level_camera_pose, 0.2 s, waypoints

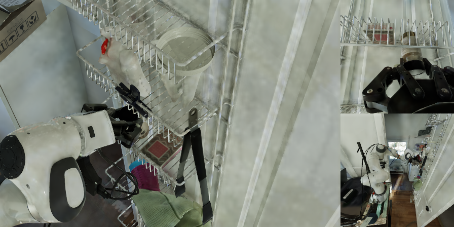R -87 902 619, 51 59 63, -78 1 62, 46. Camera 1227, 0 82 57, 100 0 0
R478726405551559563422501562046

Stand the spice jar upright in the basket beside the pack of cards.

R479726406550559563422501562006
